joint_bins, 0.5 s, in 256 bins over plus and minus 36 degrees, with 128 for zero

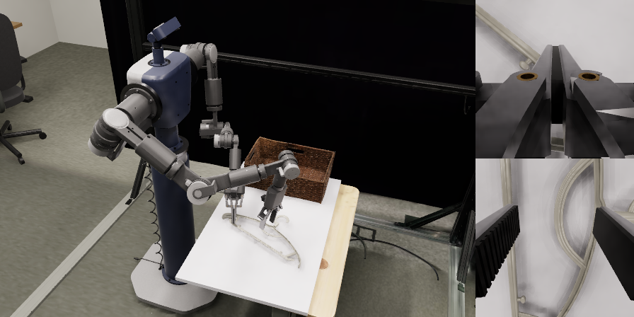R joints -33 88 55 -55 34 113 -128, 526 -186 70, -17 -3 -98, 39 92 -10, 55. L joints -99 -107 158 -93 -4 69 3, 381 -183 40, 21 -65 -73, -95 -30 -1, 0. Camera 867 -1477 1297, -28 78 -56, 94 34 0

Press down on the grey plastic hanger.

127 132 125 143 123 119 124 94 129 129 128 127 128 126 130 0
